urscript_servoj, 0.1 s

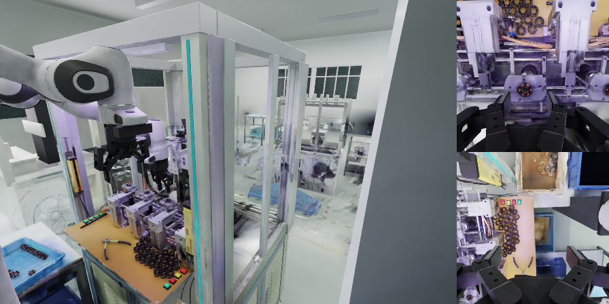R joints -1 -41 -1 -153 1 111 46, 327 -256 652, -1 2 -100, -100 5 1, 85. L joints -9 38 -20 -97 15 135 101, 616 -52 434, 3 -4 -100, 2 100 -4, 48. Camera 7 -815 897, 80 52 -29, 55 -84 0
servoj([-0.0194, -0.7211, -0.0122, -2.6733, 0.0167, 1.9449, 0.7950]) # right
rq_move(0) # right
servoj([-0.1491, 0.6602, -0.3436, -1.7012, 0.2697, 2.3593, 1.7703]) # left
rq_move(111) # left

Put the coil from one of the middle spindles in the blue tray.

servoj([-0.2124, 0.7743, -0.3004, -1.6108, 0.3234, 2.3665, 1.6954]) # left
